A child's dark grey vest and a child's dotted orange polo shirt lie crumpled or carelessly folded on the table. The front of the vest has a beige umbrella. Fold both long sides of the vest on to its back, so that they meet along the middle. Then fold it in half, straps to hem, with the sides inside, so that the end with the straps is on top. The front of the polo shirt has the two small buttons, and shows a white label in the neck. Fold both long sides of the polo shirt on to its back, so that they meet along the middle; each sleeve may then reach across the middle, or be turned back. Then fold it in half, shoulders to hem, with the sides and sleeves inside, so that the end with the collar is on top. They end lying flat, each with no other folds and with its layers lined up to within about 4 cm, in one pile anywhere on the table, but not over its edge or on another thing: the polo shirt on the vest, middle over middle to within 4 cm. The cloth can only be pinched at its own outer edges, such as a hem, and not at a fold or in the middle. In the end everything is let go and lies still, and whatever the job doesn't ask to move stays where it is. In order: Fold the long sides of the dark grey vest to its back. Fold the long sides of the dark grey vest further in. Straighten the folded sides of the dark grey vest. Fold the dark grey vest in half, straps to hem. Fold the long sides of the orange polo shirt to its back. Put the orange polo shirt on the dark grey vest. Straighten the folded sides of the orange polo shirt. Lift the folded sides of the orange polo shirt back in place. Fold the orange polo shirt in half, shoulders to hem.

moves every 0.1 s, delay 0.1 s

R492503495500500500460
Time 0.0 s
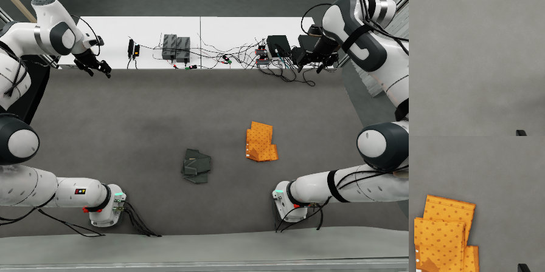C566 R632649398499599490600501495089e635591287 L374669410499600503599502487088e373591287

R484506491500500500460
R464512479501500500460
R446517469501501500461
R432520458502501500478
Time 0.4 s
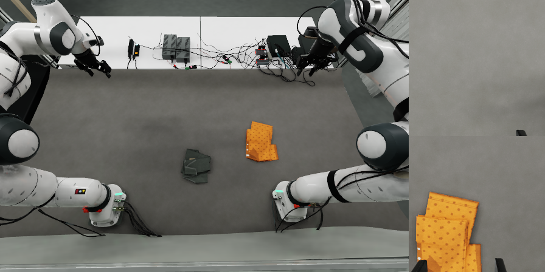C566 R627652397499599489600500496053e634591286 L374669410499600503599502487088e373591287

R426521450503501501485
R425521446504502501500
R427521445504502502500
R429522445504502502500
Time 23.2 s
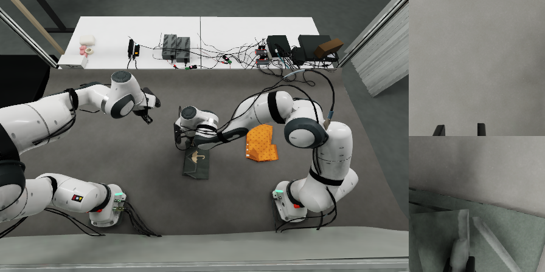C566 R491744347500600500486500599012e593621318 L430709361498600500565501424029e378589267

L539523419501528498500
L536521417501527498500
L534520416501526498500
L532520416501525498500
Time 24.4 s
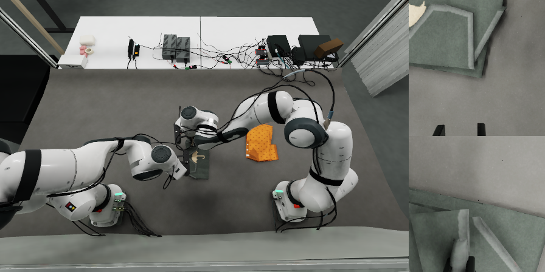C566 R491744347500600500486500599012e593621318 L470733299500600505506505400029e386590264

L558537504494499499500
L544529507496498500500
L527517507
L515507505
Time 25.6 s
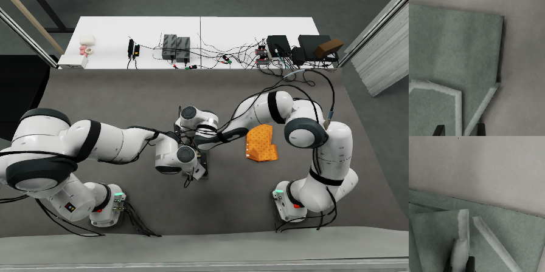C566 R491744347500600500486500599012e593621318 L489745299500600500507500400029e404598287

L498498501
L498498500
hold
hold
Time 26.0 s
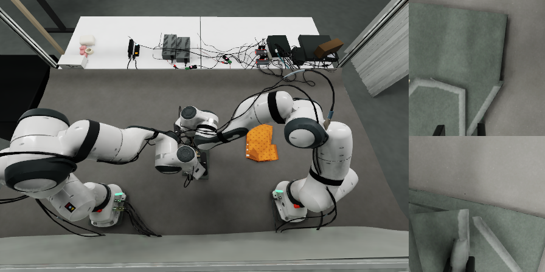C566 R491744347500600500486500599012e593621318 L489744300500600500508500400029e403598286

L499501498
L499501498
L499501498
L499501498
L499501498
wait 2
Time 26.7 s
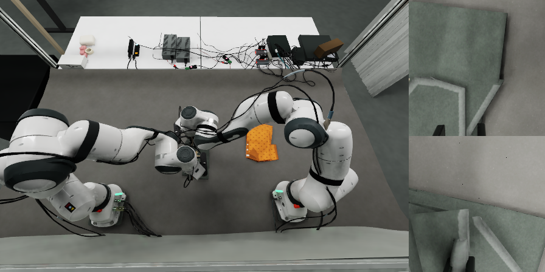C566 R491744347500600500486500599012e593621318 L488744300499600500507500400029e403598286

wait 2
L502506501
L502511502
L503522503
L505532504
L506537503
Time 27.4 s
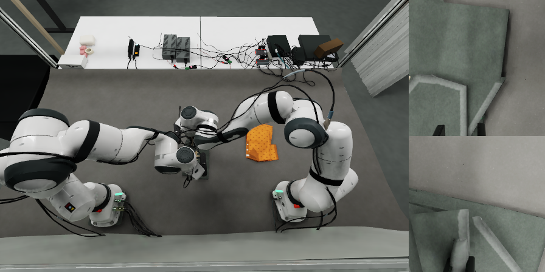C566 R491744347500600500486500599012e593621318 L488745300499600502507502400029e404598287

L507539501497500499500
L507533500497500499500
L509526501
L510518502
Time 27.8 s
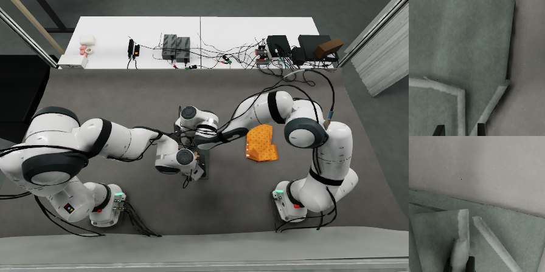C566 R491744347500600500486500599012e593621318 L487753300499600501507501400029e408601290

L510512503
L510509503
L509508503
L508509503
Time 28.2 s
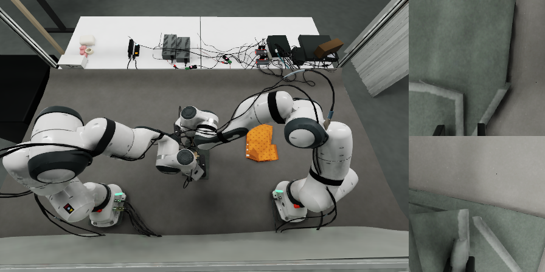C566 R491744347500600500486500599012e593621318 L487754300499600501507501400029e409602291

L508509503
L507509502
L506508501
L504505500
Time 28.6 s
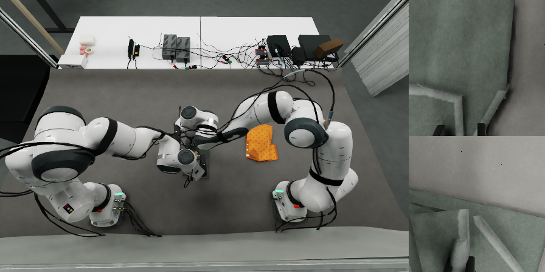C566 R491744346500600500486500599012e593621318 L489756301500600500507500400029e410603292

L502502500
hold
L499501499
L499501499
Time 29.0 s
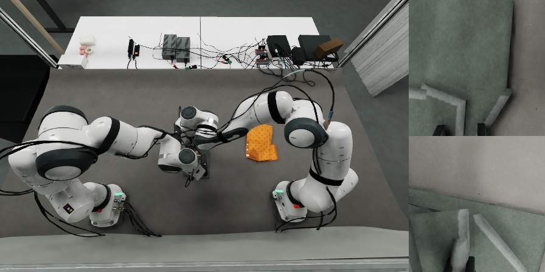C566 R491744346500600500486500599012e593621318 L490756301500600500507500400029e411604293

L499501499
L499501499
hold
hold
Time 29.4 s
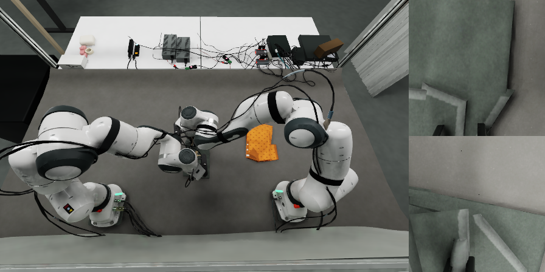C566 R491744346500600500486500599012e593621318 L490756301500600500507500400029e411604293

hold
hold
hold
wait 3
L499501499500500500470
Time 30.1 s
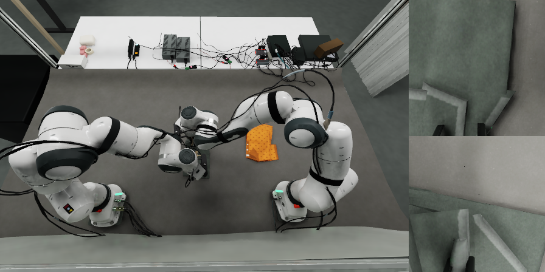C566 R491744346500600500486500599012e593621318 L490757301500600500507500400029e411604293

L499501499500500500470
L499501499500500500471
L497502496499500501487
L497502496499500501487
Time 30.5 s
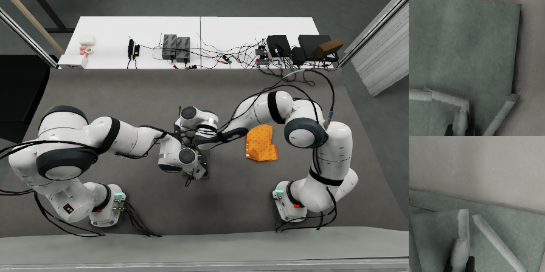C566 R491744346500600500486500599012e593621318 L490756302501600500507500400012e411604293

L497501497499500501487
L497501497
L497501497
L497501497
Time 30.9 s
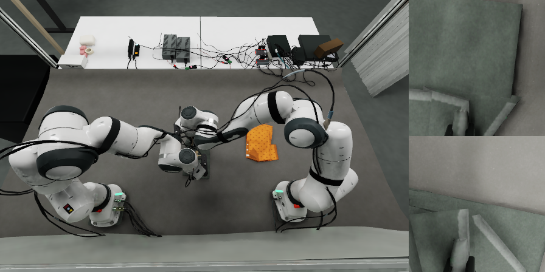C566 R491744346500600500486500599012e593621318 L490756301501600500507500400012e411604293

L497501497
L497501497
L497501497
L497501497
L497501497
L497501497
L497501497
L497501497
L497501497
L497501497
L497501497
L497501497
L497501497
L497501497
R500496502 L498493498
R501492504 L499485498
R506481508499503500490 L499464500500502501490
R511471512499506501490 L499443502500505502490
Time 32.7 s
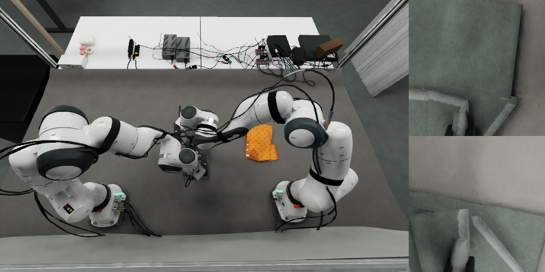C566 R491743347500600499486500599012e593621318 L490756301501600500507500400012e410604293

R523460518499515502490 L493420511501513503490
R534452523500524502490 L486402522504521504490
R544443528500532502490 L479401540506527505490
R552438529501537502490 L473407551508530505490
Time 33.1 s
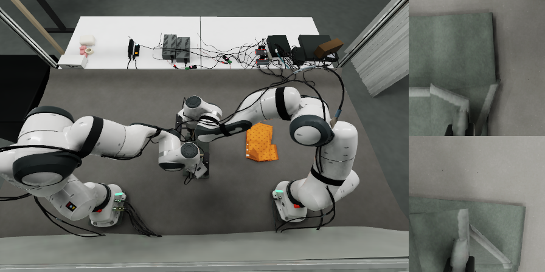C566 R492735354494600496501504600012e598617318 L491741302498600498493498400012e403598288

R554440533502539503490 L472421562508531505490
R553445536503540503490 L473433567506532505490
R550453539503541503490 L476444573505532505490
R546460540503541503490 L478450579504532505490
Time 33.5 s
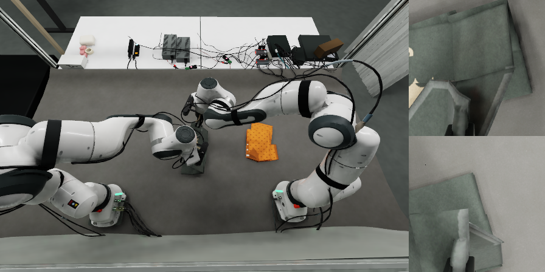C566 R503718367487599497537507593012e608608313 L484721321494599508461505408011e393592278

R543465541504541504490 L481453583505532504490
R539466540504541504490 L482454586507532504490
R536466538504541504490 L485453587508532504490
R535465536504540504490 L487454587508532504490
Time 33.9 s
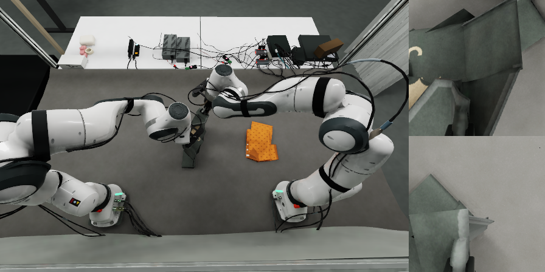C566 R513709381482598505569509571012e613603308 L479711345494599515434507426012e391592280

R532464534505540504490 L491455587508532503490
R530463533506540504490 L494457589507532502490
R526462532506539503490 L498459590507531501490
R524461532506539503490 L501459592507531501490
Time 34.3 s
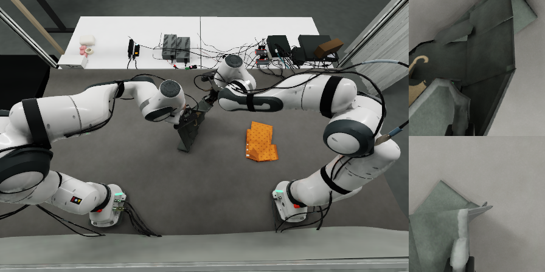C566 R520700393481597514591512540012e615600305 L475701370498597523414510451012e389593284

R520456530507538502490 L504455590508531500490
R518452529508538501490 L507450588508532499490
R515442528507529499490 L508439573506524499490
R514434527506520497490 L508429559504516499490
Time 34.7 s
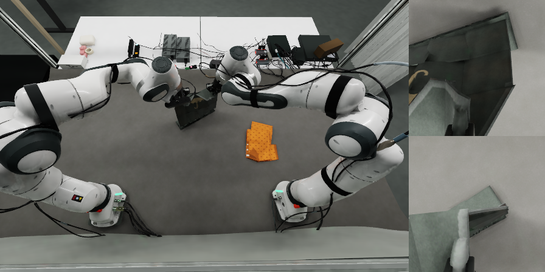C566 R523690402482595524598517505012e616599303 L475691396506595529403512480012e390596294

R513429522505511496490 L508423536502508499490
R512428518504507496490 L508420519500505499490
R510435511504505496490 L507426506499503499490
R509441505503504497490 L507432498498503498490
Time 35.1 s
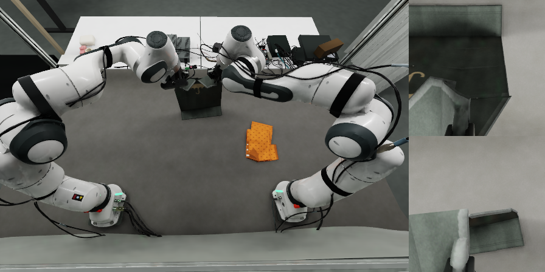C566 R525672409485595528598517495012e616599302 L476674410508594533401512488012e390598299

R508451501503503497490 L507442494497503498490
R508459499502502497490 L506450492497503498490
R508468498502502497490 L506459492497503498490
R508475498502502497490 L506466491497503497490
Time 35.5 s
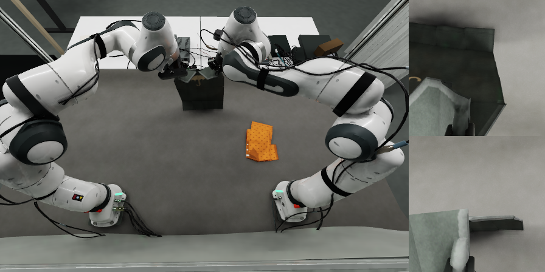C566 R525659410486595529598517494012e615599302 L476661411507594533401511488012e390598299

R508483498502502497490 L506474491497503497490
R508488498502501497490 L506479491497503497490
R508491498502501497490 L506482491497503497490
R508492498502501497490 L506482491497503497490
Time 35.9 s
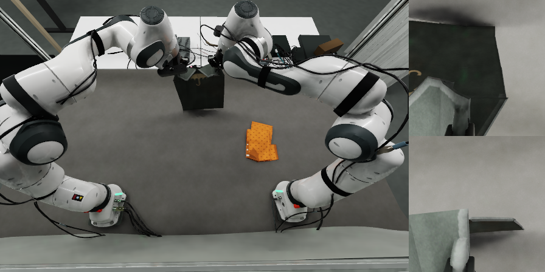C566 R525656410486595529598517494012e615599302 L476658411507594533401511488012e390598299

R508492498502502497490 L506482491497503497490
R508492498502502497490 L506482490498504497490
R508492498502502497490 L504483492498503498490
R507493499502502497490 L501488494
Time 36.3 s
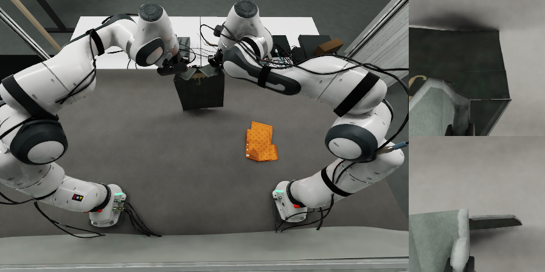C566 R525655410487595529599516494012e615599301 L477656410509595531401513489012e391598299

R506495500 L498493496
R504498500 L497497497
L497500498
R500503501 L496501498
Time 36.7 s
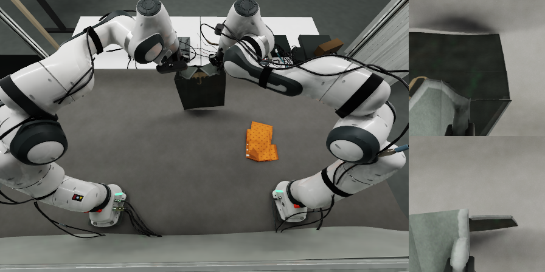C566 R527653409489595531599514493012e615598300 L478654409511595530401514491012e391598299

R500503500 L496501498
R499503500 L497501498
R499503500 L497501498
R499503500 L498501498
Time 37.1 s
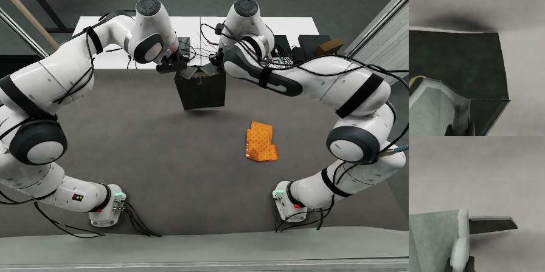C566 R527653409489594531599514492012e615598300 L478654409510595530401514490012e390598299

R499503500 L498501498
R499503500
R499502501
hold
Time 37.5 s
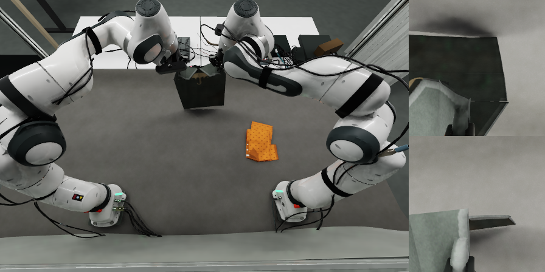C566 R527654409490595531599513492012e615598300 L477654408510595530401513490012e390597298

L502500502
L502500502
L502500502
L502500502
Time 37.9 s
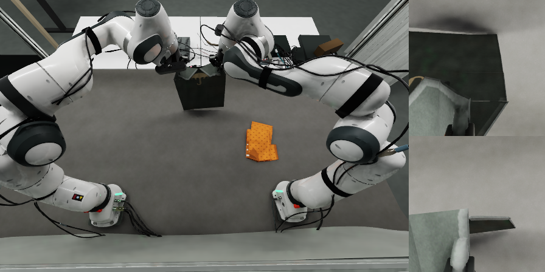C566 R527654409490595531599513492012e615598300 L477654408510595530401513490012e390597298

L502500502
L502500502
L501501502
hold
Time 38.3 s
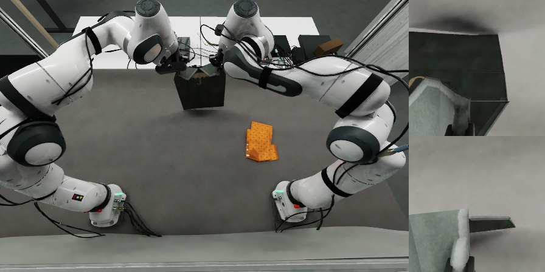C566 R527654409490595531599513492012e615598300 L477654408510595530401513490012e390597298

hold
hold
hold
hold
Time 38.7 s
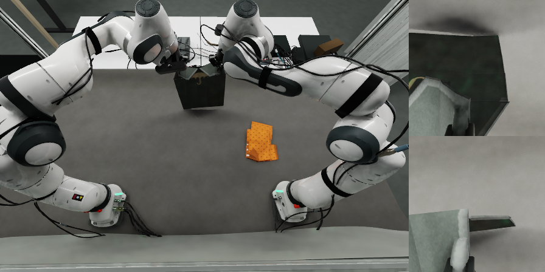C566 R527654409489595531599514493012e615598300 L477654408510595530401513490012e390597298

hold
hold
hold
hold
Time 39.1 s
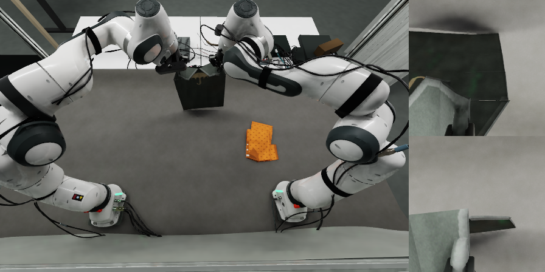C566 R527654409489595531599514493012e615598300 L477654409510595530401513490012e390597298

hold
hold
hold
hold
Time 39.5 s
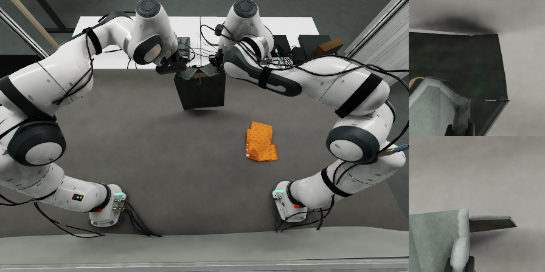C566 R527654409489595531599514493012e615598300 L477654409510595530401514490012e390597298

hold
hold
hold
hold
hold
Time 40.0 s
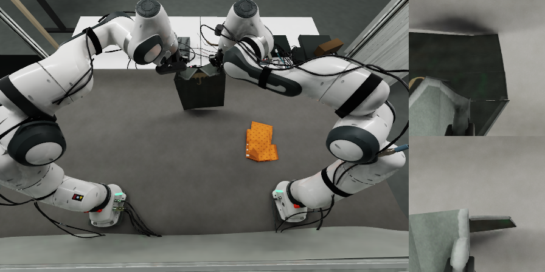C566 R527654409489595531599514493012e615598300 L477654409510595530401514490012e390597298

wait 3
R500501497 L501501497
R500504494 L501504494
R500509486 L501509486
R501515478 L501514478
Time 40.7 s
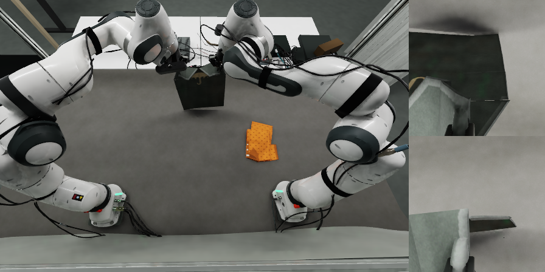C566 R527654409489594531599514493012e615598300 L478654409510595530401514491012e390597297

R502518465 L500518466
R506518455 L497517455
R510516442498500499490 L493515443499498502490
R513514432497501499490 L490514434498498502490
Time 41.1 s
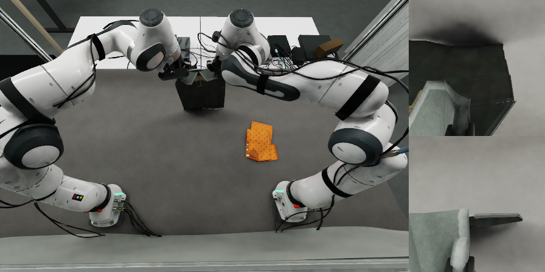C566 R524659404489595530599514494012e616597297 L481659403512595529401515492012e390596295

R514520422494501499490 L488519426497498503490
R514526415493502500490 L487526421496498503490
R514551411492502500490 L487551417495497503490
R515574410492502500490 L487574416495497503490
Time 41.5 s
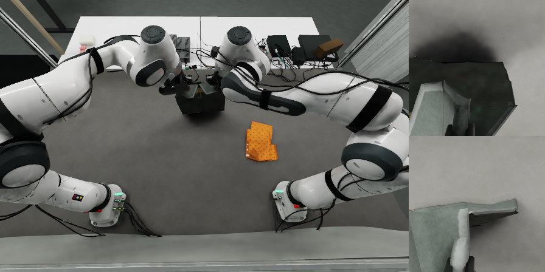C566 R524665386491596526599511494012e618593288 L481665384511597523401513491012e388592284

R516570410491502499490 L487570416495497503490
R518557411491503499490 L486557417494497503490
R518544413491503499490 L485544418494497503490
R517537414492503500490 L485537420495498503490
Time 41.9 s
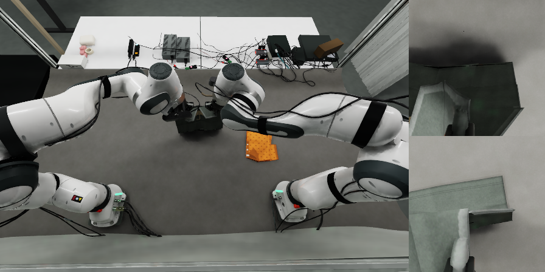C566 R524685362493598517599508493012e620591279 L482685360509599515401510490012e386590274

R517548415493503500490 L486549420496498503490
R517562415493503500490 L486563420496498503490
R517573416493503500490 L486574421496498503490
R517578417492503500490 L486580422495498502490
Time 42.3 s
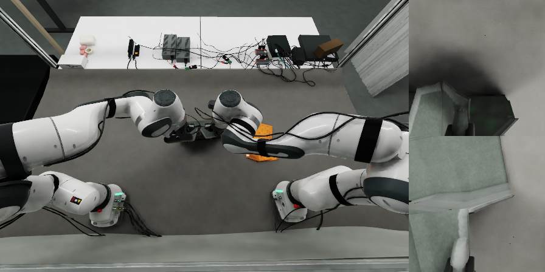C566 R524701339495599510600506493012e621590272 L482700337506600507401507489012e386590268

R517579419492504500490 L487581423494498502490
R514580420491504499490 L490582423494498502490
R511581422493504500490 L493582424495498502490
R509582423494503500490 L495583424497499501490
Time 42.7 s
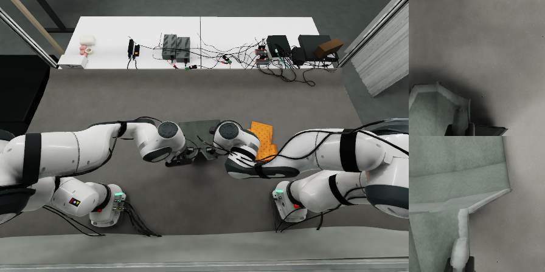C566 R526723315496600504600504492012e619591272 L480723314505600502401505487012e389590269

R509577430496502500490 L495577431
R509572435497502499490 L496571435
R509561447497502499490 L496560446
R508553458497502499490 L496552457
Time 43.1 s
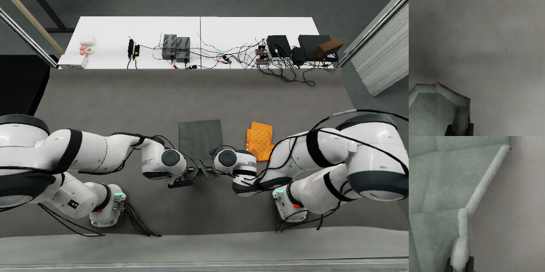C566 R527744294495600502599505491012e610594281 L480744293504600501401504486012e397594279

R508540474498502499490 L495540472
R508530485 L495530483
R506517495 L497517493
R505508500 L497508498
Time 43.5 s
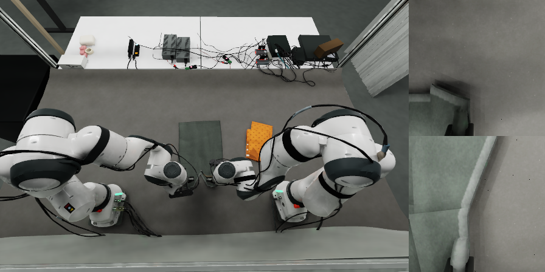C566 R528756284496600499599504490012e601599288 L479756284504600499401503486012e406599287

R504503502 L497503500
R505502502 L496501500
R506502502 L495501499
R506502501 L495501499
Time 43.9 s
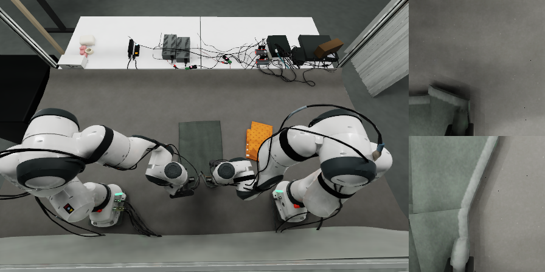C566 R527757284496600500599504490012e599600289 L480757284504600499401504486012e407600288

R506502501 L495501498
R505501500 L496500499
R505501500 L496500499
R505500500 L496500500
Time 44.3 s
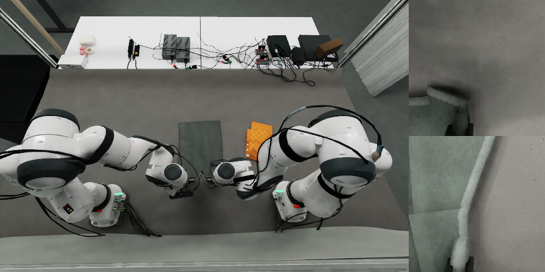C566 R528757285496600500599504489012e599600288 L480757284504600500401504487012e408600288

R504500500 L496499500
R503499500 L497499501
L499498501
L500498501
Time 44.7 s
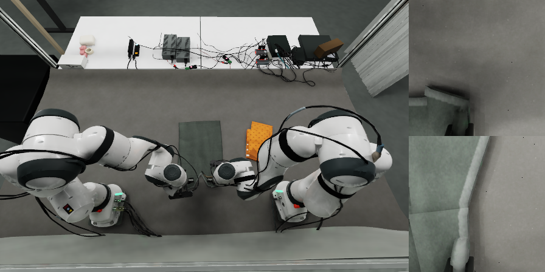C566 R529758284497600500599503489012e599600288 L479758283503600500401503487012e408600288

L500498501
R500498501 L500498501
R500498501 L500498501
R500498501 L500498501
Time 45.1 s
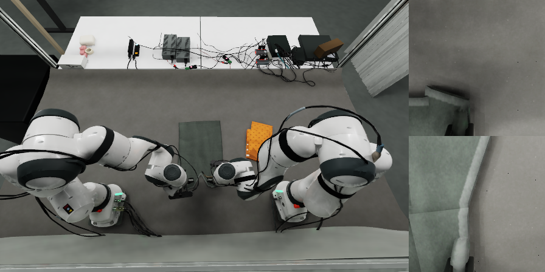C566 R529758284496600500599504489012e599600288 L479758283503600500401503487012e408600287

R500498501 L500498501
R500498501 L499498501
R500498501
R500498501
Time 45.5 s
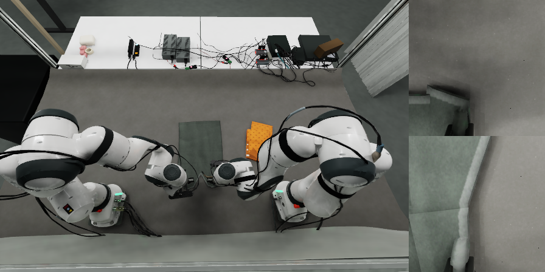C566 R529758284496600500599504489012e599600288 L479757284504600500401504487012e407600287

R500498501
R501498501
hold
hold
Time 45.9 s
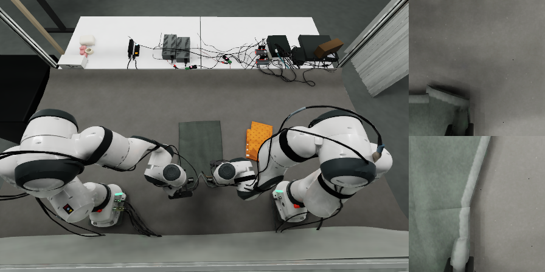C566 R528758284496600500599504489012e599600288 L479757284504600500401504487012e407600287

hold
hold
hold
hold
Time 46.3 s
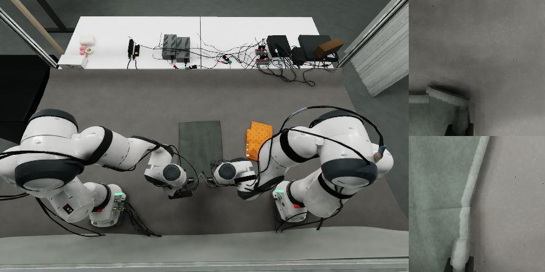C566 R529757284496600500599504489012e600600288 L479757284504600500401504487012e407600287

hold
hold
R499500500500500500528 L500500500499500501528
R499500500500500500528 L500500500499500501528
R499500500500500500528 L500501500499500501528
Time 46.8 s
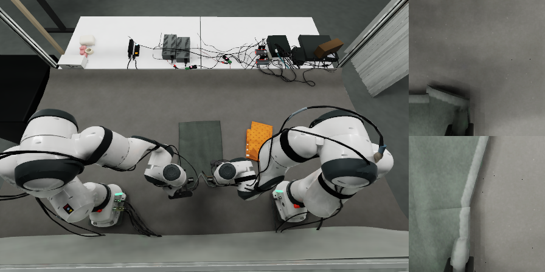C566 R529757285496600500599504489016e600600288 L479757284504600500401504487017e407600287

R499500500500500500519 L500501500499500501517
R499500500500500500506
hold
L502501499
